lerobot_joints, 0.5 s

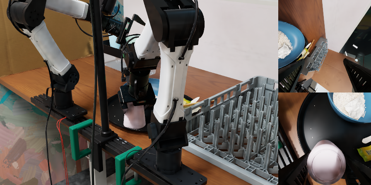R joints 67 81 36 -17 3 3, 134 26 65, 23 41 -88, 88 -47 1, 66. L joints 8 62 40 -12 44 -79, 322 182 244, 71 -59 -40, 43 -9 90, 94. Camera -522 -701 546, 63 67 -40, 73 -68 -1
{"right_j1.pos": 66.7, "right_j2.pos": 80.7, "right_j3.pos": 35.6, "right_j4.pos": -17.5, "right_j5.pos": 2.5, "right_j6.pos": 2.6, "right_grip.pos": 70, "left_j1.pos": 7.6, "left_j2.pos": 61.7, "left_j3.pos": 40.4, "left_j4.pos": -12.5, "left_j5.pos": 43.6, "left_j6.pos": -79.2, "left_grip.pos": 100}

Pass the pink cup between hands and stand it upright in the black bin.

{"right_j1.pos": 66.2, "right_j2.pos": 78.9, "right_j3.pos": 37.8, "right_j4.pos": -19.8, "right_j5.pos": 2.1, "right_j6.pos": 2.5, "right_grip.pos": 43, "left_j1.pos": 1.8, "left_j2.pos": 56.9, "left_j3.pos": 32.8, "left_j4.pos": -1.5, "left_j5.pos": 43.3, "left_j6.pos": -92.8, "left_grip.pos": 100}
